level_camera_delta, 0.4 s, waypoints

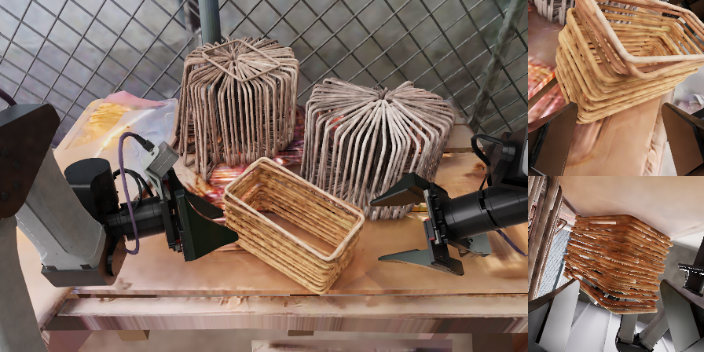R 178 476 385, -68 69 24, -1 32 -95, 86. L -75 482 410, 93 7 35, 35 -38 -86, 87. Camera 559, -1 68 73, 100 2 0

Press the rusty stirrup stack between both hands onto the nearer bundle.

R499499497500500500501 L499488502507496501501
